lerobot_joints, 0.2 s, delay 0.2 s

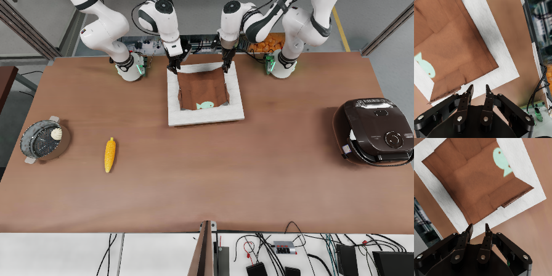R joints 38 -26 32 -152 15 127 -7, 136 -165 209, 1 -2 -100, 91 -41 2, 36. L joints -47 -16 -28 -149 -6 133 44, 118 131 192, 2 3 -100, -92 40 0, 35. Camera 853 20 1052, -33 -1 -94, 0 100 -1
{"right_j1.pos": 38.2, "right_j2.pos": -25.8, "right_j3.pos": 31.9, "right_j4.pos": -151.5, "right_j5.pos": 15.0, "right_j6.pos": 127.0, "right_j7.pos": -7.3, "right_grip.pos": 40, "left_j1.pos": -47.3, "left_j2.pos": -16.3, "left_j3.pos": -27.9, "left_j4.pos": -148.9, "left_j5.pos": -6.3, "left_j6.pos": 132.7, "left_j7.pos": 44.0, "left_grip.pos": 39}

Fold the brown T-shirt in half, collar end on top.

{"right_j1.pos": 47.0, "right_j2.pos": -30.7, "right_j3.pos": 30.0, "right_j4.pos": -154.6, "right_j5.pos": 17.2, "right_j6.pos": 125.7, "right_j7.pos": -21.9, "right_grip.pos": 40, "left_j1.pos": -48.6, "left_j2.pos": -20.2, "left_j3.pos": -33.0, "left_j4.pos": -147.7, "left_j5.pos": -12.4, "left_j6.pos": 129.5, "left_j7.pos": 22.9, "left_grip.pos": 40}
